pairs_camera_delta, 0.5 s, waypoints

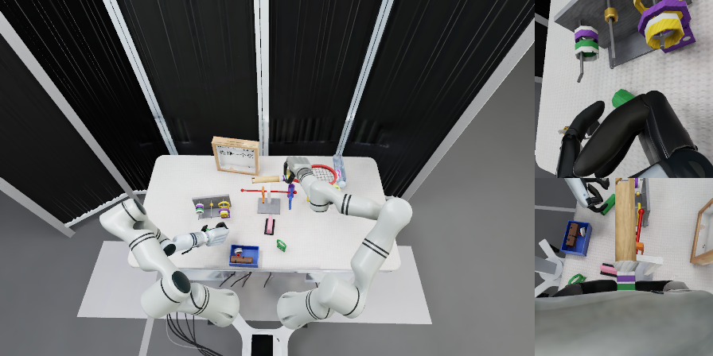R 72 1 1136, -58 53 62, -10 -80 59, 19, tips -14 99 105, -32 119 133, -29 87 77, -41 86 60, -60 81 54. L -244 221 1273, -47 -7 88, 82 34 47, 43, tips 19 91 117, 42 125 140, 36 84 80, 49 85 63, 64 81 53. Camera 1255, -1 -56 -83

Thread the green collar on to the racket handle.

R: position x=+0 y=+0 z=+0 rotation rx=-0.1 ry=-0.1 rz=+0.0 grip=-19 thumb thumb_x=+0 thumb_y=+0 thumb_z=+0 index index_x=+0 index_y=-1 index_z=+0 | L: position x=-39 y=-5 z=+4 rotation rx=-1.5 ry=+1.3 rz=+3.7 grip=+6 thumb thumb_x=+0 thumb_y=+1 thumb_z=-1 index index_x=+0 index_y=+0 index_z=+0 little little_x=+0 little_y=+0 little_z=+0
